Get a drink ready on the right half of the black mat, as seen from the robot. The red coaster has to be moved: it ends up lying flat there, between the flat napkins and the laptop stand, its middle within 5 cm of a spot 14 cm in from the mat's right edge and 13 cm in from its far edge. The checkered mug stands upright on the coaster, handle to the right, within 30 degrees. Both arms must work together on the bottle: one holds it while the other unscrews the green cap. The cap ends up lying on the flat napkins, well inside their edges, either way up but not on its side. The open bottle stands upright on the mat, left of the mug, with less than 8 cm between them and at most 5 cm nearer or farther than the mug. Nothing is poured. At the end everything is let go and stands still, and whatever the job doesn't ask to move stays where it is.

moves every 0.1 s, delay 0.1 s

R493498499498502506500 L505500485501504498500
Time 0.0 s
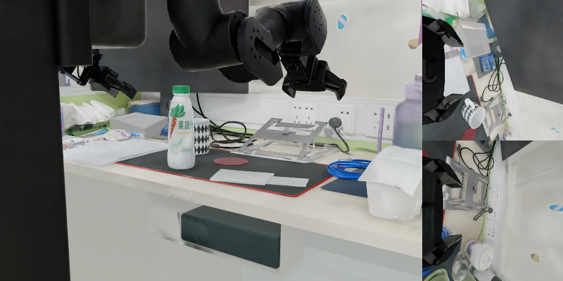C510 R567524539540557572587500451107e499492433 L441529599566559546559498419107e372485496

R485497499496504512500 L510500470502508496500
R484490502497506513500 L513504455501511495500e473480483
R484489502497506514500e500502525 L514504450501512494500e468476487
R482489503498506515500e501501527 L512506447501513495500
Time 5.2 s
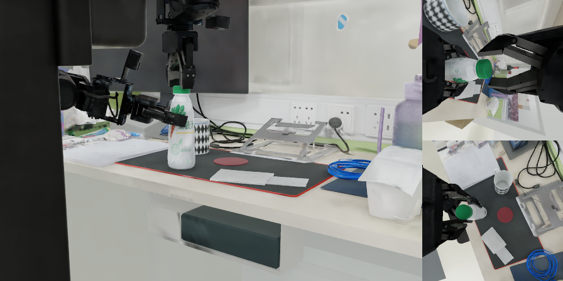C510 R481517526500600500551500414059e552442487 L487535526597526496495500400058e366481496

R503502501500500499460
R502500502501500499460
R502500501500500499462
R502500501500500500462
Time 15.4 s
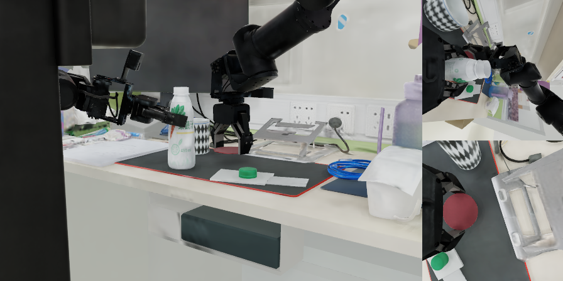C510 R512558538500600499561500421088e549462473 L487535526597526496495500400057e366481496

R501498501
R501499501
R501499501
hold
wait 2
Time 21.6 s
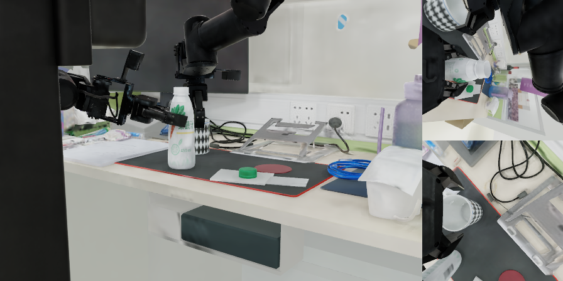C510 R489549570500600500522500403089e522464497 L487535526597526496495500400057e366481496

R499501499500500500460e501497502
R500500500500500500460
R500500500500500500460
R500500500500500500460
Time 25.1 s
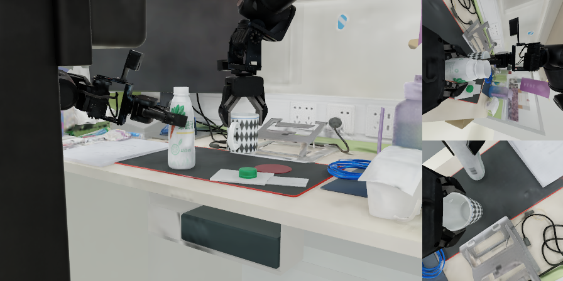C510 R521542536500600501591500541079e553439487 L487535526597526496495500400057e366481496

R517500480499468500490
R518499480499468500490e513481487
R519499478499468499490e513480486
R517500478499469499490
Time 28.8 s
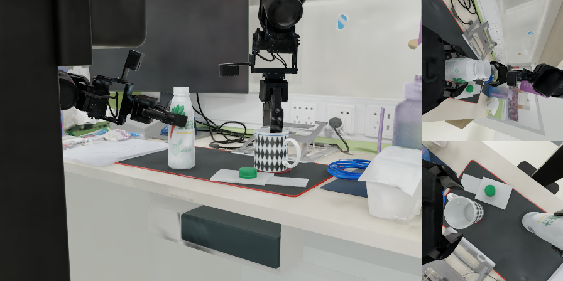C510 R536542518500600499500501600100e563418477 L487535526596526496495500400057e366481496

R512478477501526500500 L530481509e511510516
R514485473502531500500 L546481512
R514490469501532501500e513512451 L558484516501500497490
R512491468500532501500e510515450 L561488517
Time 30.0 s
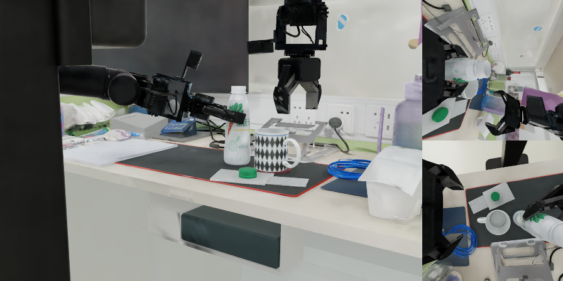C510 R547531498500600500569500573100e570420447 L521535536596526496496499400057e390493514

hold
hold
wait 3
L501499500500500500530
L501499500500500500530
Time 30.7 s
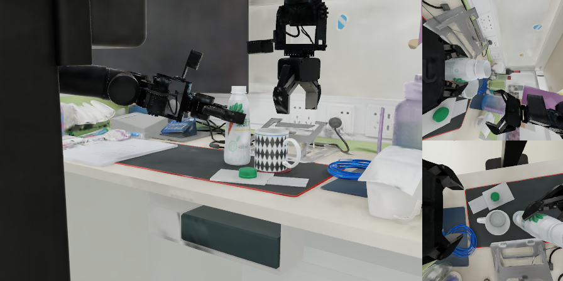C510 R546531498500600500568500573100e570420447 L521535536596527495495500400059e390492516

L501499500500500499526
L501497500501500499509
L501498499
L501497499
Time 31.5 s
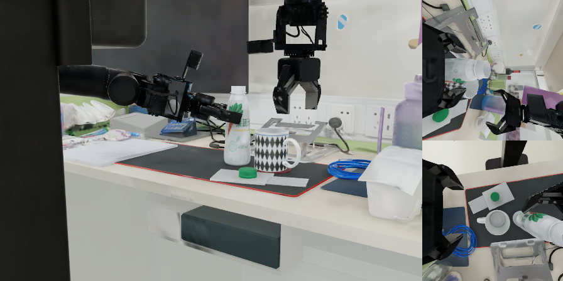C510 R546531498500600500568500573100e570420447 L520534536596526495495501400087e388492516

L455493502499500500511
L449490502499500500511
L456493502500499501511
L466494501500500501505
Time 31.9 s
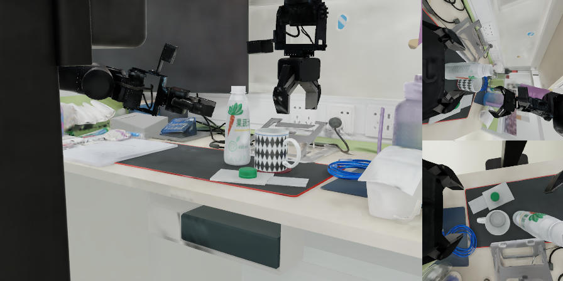C510 R546531498500600500568500573100e570420447 L504530537597526495495500400097e374488516

L482497500
L493500501
L499499500
hold
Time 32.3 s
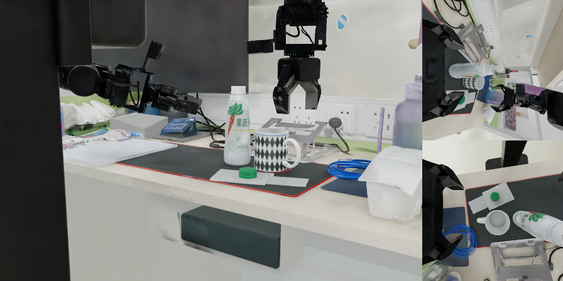C510 R546531498500600500568500573100e570420447 L498529537596526495495500400100e368485516

hold
hold
hold
hold
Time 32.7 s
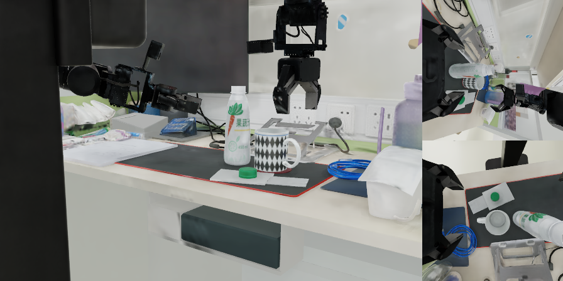C510 R546531498500600500568500573100e570420447 L498529537596526495495500400100e368485516

hold
hold
hold
hold
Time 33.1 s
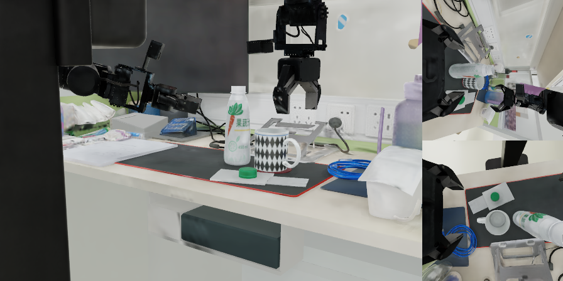C510 R546531498500600500568500573100e570420447 L498529537596526495495500400100e368484516

hold
hold
hold
hold
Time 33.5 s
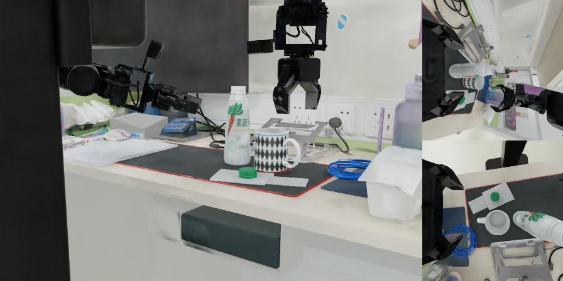C510 R546531498500600500568500573100e570420447 L498529537596526495495500400100e368484516

done
